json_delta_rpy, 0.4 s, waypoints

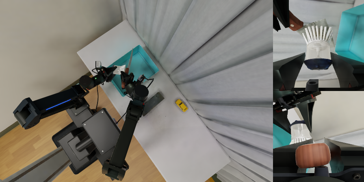R 360 194 339, 2 95 -32, 44 28 86, 22. L 346 253 265, 99 -5 -13, -13 -9 -99, 56. Camera 341 27 1003, 5 7 -100, 83 -56 0

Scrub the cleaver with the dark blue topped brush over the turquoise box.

{"right": {"position": {"x": 7.0, "y": -0.5, "z": 1.2}, "rotation": {"roll": -0.2, "pitch": -1.8, "yaw": -1.9}, "grip": 0.12}, "left": {"position": {"x": -0.1, "y": 1.2, "z": 0.4}, "rotation": {"roll": 0.3, "pitch": -0.1, "yaw": 0.4}, "grip": 0.18}}
